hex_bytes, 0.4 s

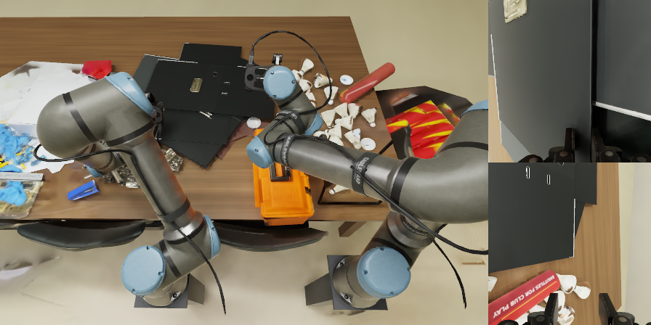R 95 709 726, 3 64 76, 8 -76 64, 40. L -387 953 803, 10 65 76, -8 76 -64, 17. Camera 993, -1 88 48, 100 1 0

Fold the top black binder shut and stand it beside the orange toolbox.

7FA7FE8AF80080080089A8025F769E8097F880DFF4
